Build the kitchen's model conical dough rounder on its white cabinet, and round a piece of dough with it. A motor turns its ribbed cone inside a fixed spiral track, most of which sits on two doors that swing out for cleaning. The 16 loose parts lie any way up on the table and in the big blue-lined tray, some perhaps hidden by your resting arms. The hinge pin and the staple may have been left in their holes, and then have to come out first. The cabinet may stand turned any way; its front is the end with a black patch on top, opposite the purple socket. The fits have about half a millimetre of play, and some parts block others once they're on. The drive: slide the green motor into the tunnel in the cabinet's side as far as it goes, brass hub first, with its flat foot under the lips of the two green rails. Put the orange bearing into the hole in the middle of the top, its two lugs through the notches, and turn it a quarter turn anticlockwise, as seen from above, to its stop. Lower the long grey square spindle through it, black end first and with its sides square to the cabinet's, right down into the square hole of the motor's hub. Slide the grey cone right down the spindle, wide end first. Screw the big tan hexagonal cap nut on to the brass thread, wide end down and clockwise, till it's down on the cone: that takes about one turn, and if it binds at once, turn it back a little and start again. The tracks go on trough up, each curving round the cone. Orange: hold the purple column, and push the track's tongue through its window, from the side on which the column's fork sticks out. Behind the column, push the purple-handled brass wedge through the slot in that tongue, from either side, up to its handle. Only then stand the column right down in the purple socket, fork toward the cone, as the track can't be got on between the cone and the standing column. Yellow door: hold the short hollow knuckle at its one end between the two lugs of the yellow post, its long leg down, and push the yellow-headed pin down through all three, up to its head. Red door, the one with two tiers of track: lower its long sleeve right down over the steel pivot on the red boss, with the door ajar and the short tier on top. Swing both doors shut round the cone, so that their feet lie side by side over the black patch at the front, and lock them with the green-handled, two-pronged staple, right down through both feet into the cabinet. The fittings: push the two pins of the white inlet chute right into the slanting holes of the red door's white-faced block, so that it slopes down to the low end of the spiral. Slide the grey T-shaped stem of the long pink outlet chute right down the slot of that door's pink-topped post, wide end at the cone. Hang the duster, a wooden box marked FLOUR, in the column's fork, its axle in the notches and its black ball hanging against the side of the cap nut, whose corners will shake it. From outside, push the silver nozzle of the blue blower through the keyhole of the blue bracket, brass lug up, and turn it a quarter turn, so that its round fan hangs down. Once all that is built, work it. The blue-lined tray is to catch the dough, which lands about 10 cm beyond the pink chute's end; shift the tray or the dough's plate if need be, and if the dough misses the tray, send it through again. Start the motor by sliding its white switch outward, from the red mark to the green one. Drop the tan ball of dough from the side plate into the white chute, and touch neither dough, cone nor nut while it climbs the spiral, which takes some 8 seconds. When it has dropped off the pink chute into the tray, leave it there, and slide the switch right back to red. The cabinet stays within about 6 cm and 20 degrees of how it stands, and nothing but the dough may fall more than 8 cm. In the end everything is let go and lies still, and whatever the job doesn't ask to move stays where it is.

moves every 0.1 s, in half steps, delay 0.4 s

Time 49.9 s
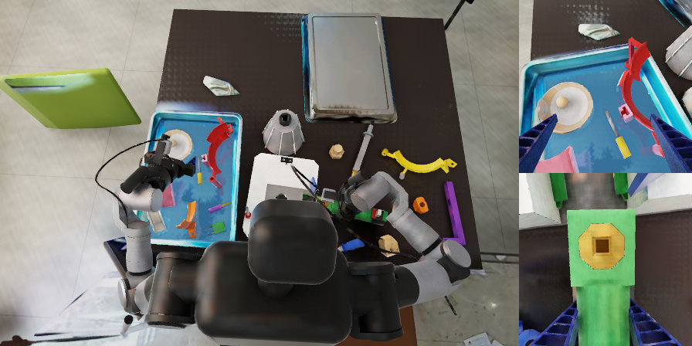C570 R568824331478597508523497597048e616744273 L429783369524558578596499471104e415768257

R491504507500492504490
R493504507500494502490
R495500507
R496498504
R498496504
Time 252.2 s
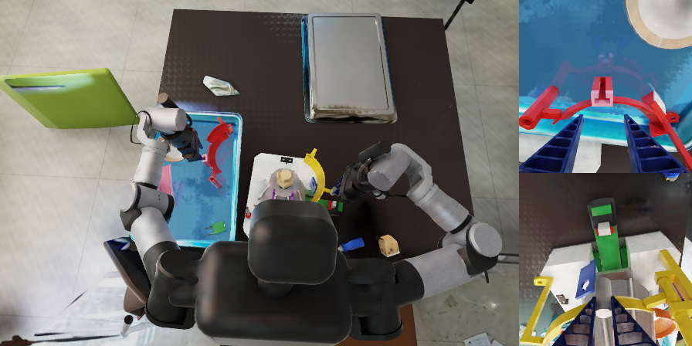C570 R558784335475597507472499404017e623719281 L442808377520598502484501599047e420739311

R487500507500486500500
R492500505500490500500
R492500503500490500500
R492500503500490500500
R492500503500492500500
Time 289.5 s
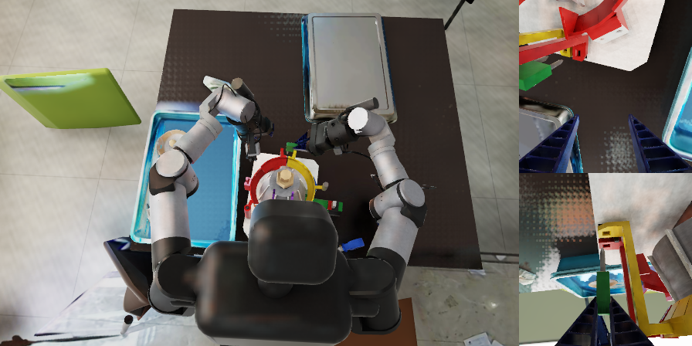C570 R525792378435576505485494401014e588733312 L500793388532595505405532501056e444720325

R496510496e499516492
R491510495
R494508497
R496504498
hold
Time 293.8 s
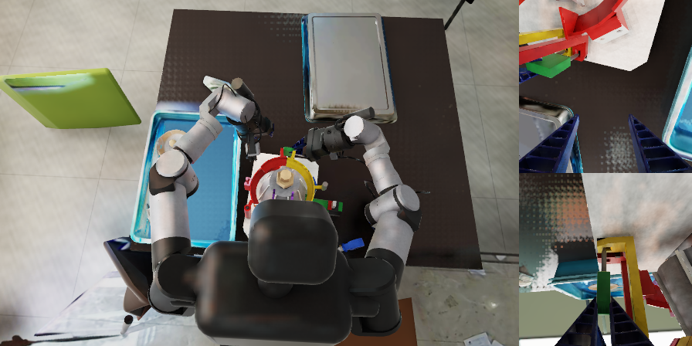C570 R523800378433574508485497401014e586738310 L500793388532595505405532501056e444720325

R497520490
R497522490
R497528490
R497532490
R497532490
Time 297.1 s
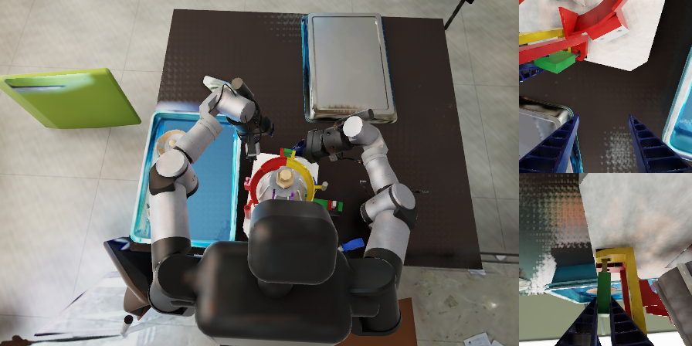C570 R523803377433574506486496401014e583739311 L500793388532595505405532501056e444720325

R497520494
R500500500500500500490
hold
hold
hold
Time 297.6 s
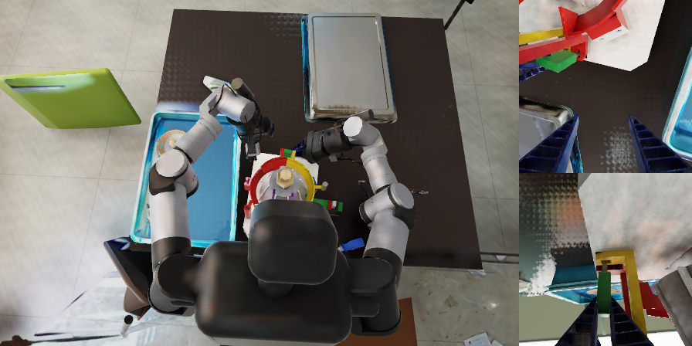C570 R523805377433574506486495401014e583739311 L500793388532595505405532501056e444720325

hold
R500502496
R499502492500500498490
R499510492
R499516492
R499518494
R499520494
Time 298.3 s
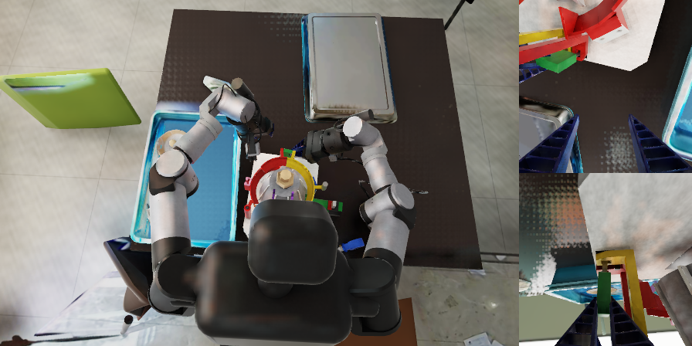C570 R523804377433574506486496401014e583739311 L500793388532595505405532501056e444720325

R499522494
R500500500500500500490
hold
hold
hold
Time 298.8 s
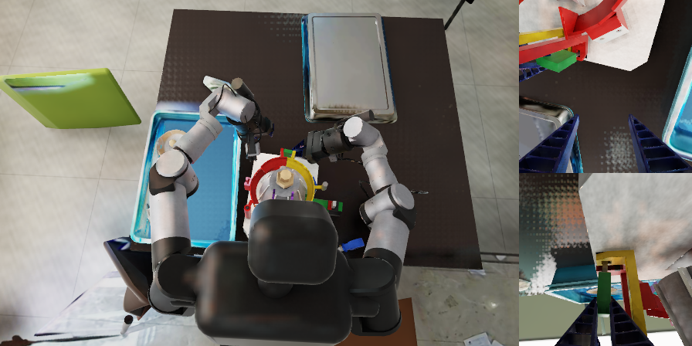C570 R523805377433574506486496401014e583739311 L500793388532595505405532501056e444720325

hold
R500504500500500500514
R500504500500500500509
R500502498500500500506
R497500494
R497500494
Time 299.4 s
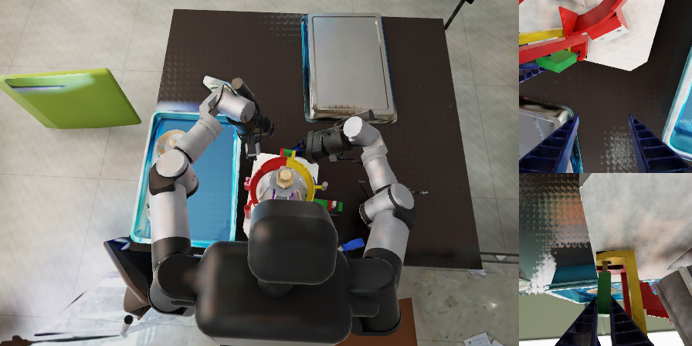C570 R523804377433574506486496401015e583739311 L500793388532595505405532501056e444720325

R497500494
R497500494
R497500494
R497500494
R497500494
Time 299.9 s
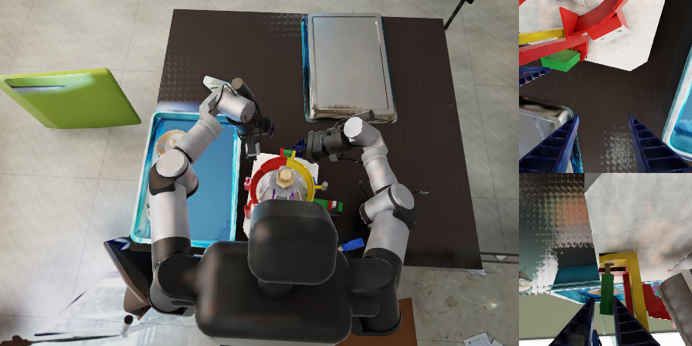C570 R524805378433574507486497401022e583739310 L500793388532595505405532501056e444720325

R497500494
R497500494
R497500494
R495500494
R493502493498500498500
R491502489
R491502489498498500478
R491502489496496500478
R493500495498498500486
R493500495500498500486
R493500495500498500486
R493500495
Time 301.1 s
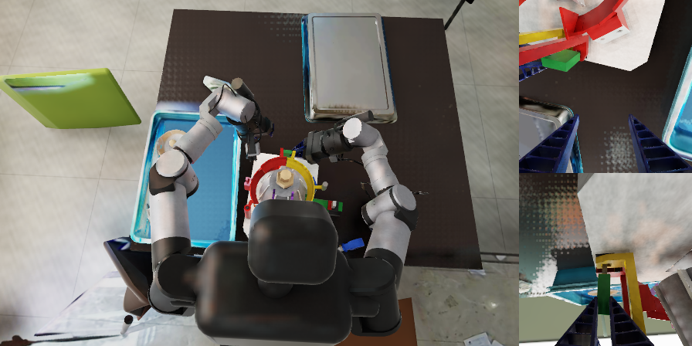C570 R524805377434575507485496401014e584740310 L500793388532595505405532501056e444720325

R493500495
R493500495
R493500495
R493500495
R493500495
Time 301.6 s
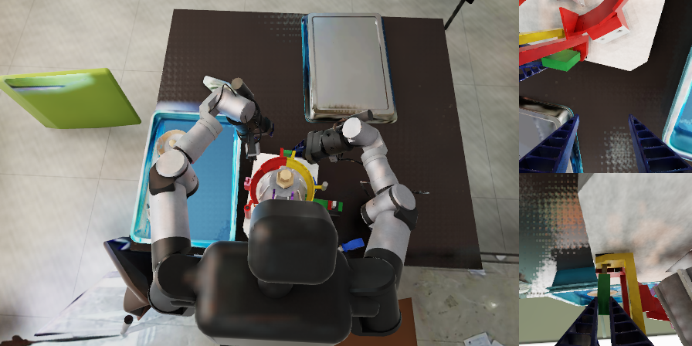C570 R524805377434575506486496401014e584739310 L500793388532595505405532501056e444720325

R493500495
R493500495
R498502498
R502504500500500500490
R500508500
R500514500
R500514500
R500500500
R500500500500500500490
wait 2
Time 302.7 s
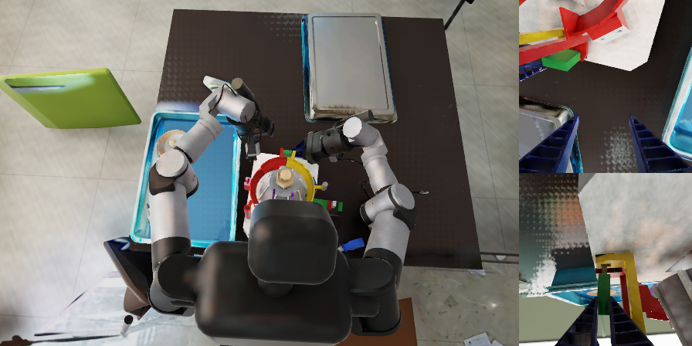C570 R524805377434575506486496401014e583739310 L500793388532595505405532501056e444720325

hold
hold
hold
R500502500500502498490
R500506500
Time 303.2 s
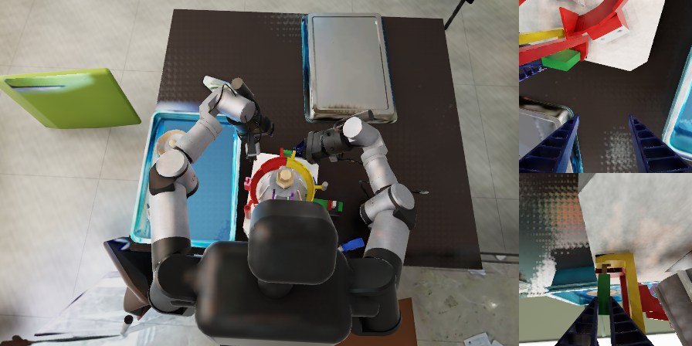C570 R524805377434575506486496401014e583739310 L500793388532595505405532501056e444720325

R500512500
R500510500
R498514500
R500516500
R500500500500500500490
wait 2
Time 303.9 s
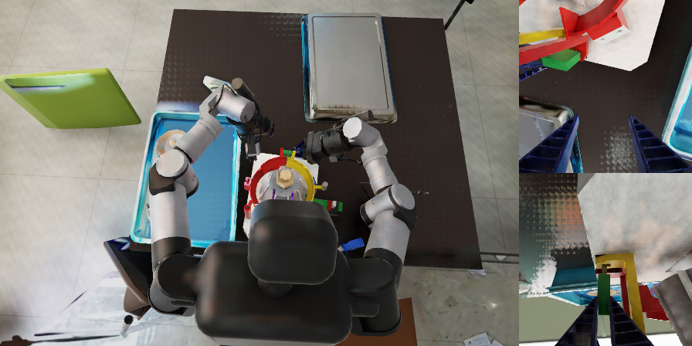C570 R524805377434575506486496401014e583739310 L500793388532595505405532501056e444720325

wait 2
R500502500500500500514
R500502500500500500510
R500502498500500500507
R497502494
R497502494
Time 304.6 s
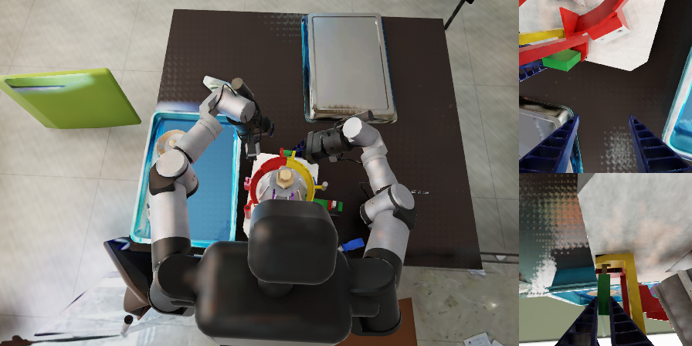C570 R524805377434575506486496401014e583739310 L500793388532595505405532501056e444720325

R497502494
R497502494
R497502494
R497500494
R497500494
R497500494
R498500496
R498500496
R496500496
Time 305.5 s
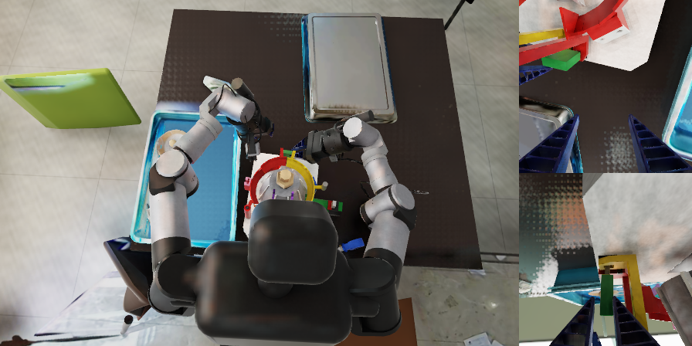C570 R524805378434575507485497401021e583739310 L500793388532595505405532501056e444720325

R496498496
R496498496
R496504496
R496508496
R494510497500500498500
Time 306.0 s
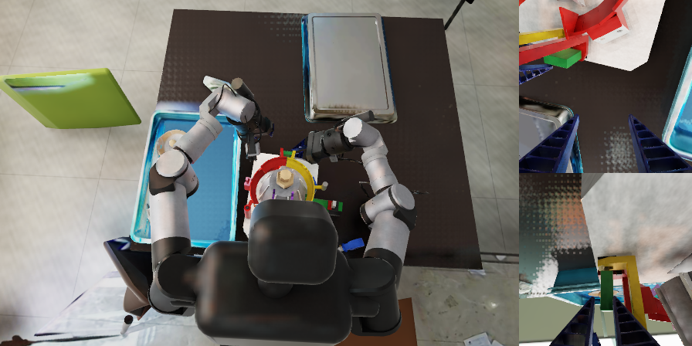C570 R524806377434575507485496401021e583739310 L500793388532595505405532501056e444720325

R494506497500500498478
R494504497500498500478
R496502502500500502486
R496502502502500500486
R496502502502502500486
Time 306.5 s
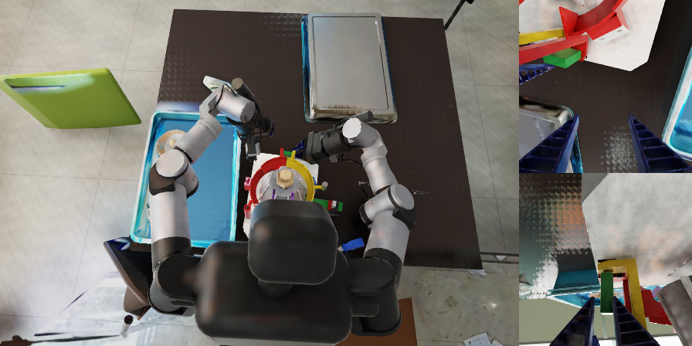C570 R524807377435575507485496401021e583740310 L500793388532595505405532501056e444720325

R496502502
R496502502
R496502502
R496502502
R496502502
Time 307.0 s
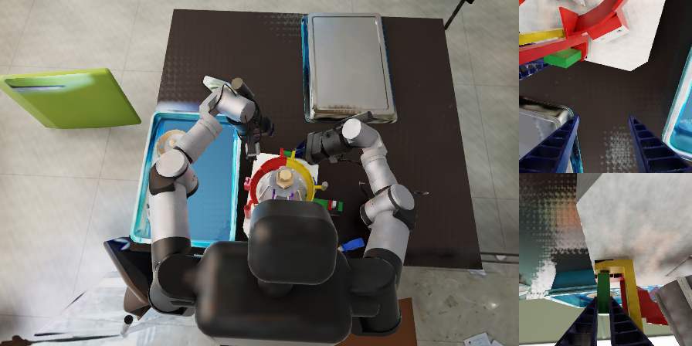C570 R524807377435575506486496401013e583740310 L500793388532595505405532501056e444720325

R496502502
R496502502
R496502502
R498502502
R500502500
R500502500500500500514
R500502500500500500511
R498500500500500500508
R497500494
R497502494
R497502494
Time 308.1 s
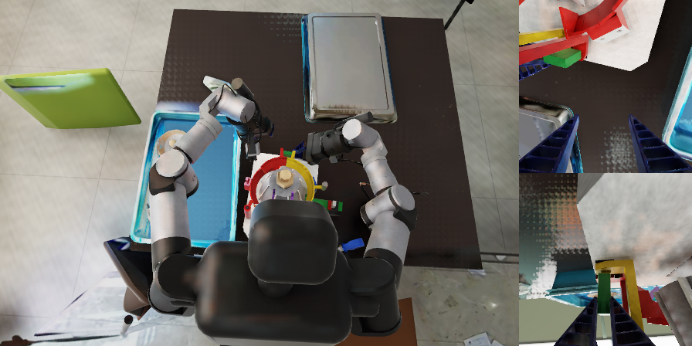C570 R524807377434575507485497401018e584740310 L500793388532595505405532501056e444720325

R499500494 L479498494506502503514
R501496494 L461496488515504509514
R503494494 L444498482521506512507
R504492496 L445498473523508512500
R506488497 L440502466523504512500
R510486499 L446504459521500510500
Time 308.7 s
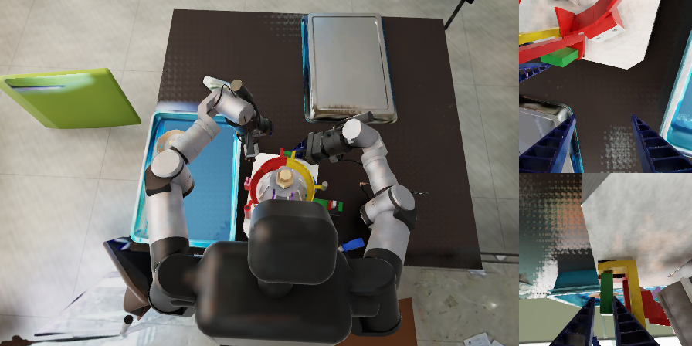C570 R524807377435575508485497401021e584740310 L498793387531595507405531501063e441719324

R510486501 L451510451517498508500
R510488501 L454512446513494507500e439542456
R510488503 L458514442507490505500e454610442
R510490503 L462514442504486500500
R509492505 L466518441502484496500
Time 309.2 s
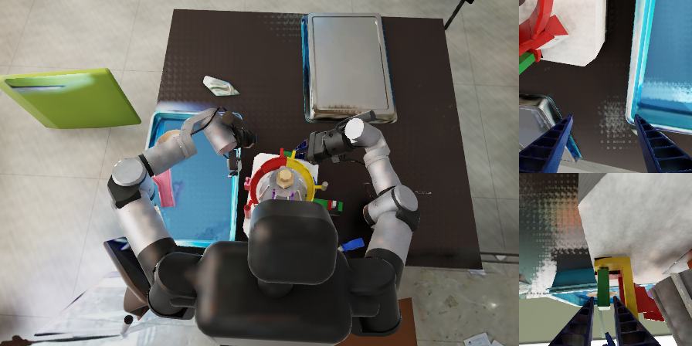C570 R526805376435575506486496401022e586739309 L481792381520594529402519507069e417718316

R509494505 L464520441500484498500
R509492505 L466520443498484498500
R509492505 L464520443496484498500
R507492505 L464522443496484500500
R506494503 L464524445496486500500e504554437
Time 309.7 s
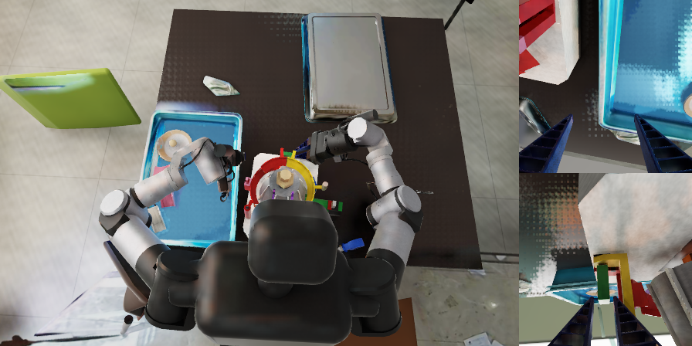C570 R527803376434575506487496401023e587739309 L469796367513592537401515497069e407739301

R506494503 L466524445494486499500
R506494503 L462526446492484499500
R507494505 L460526448494486501500e504534439
R509494505 L460526448494486501500e509534435
R509492505 L458524446492486501500
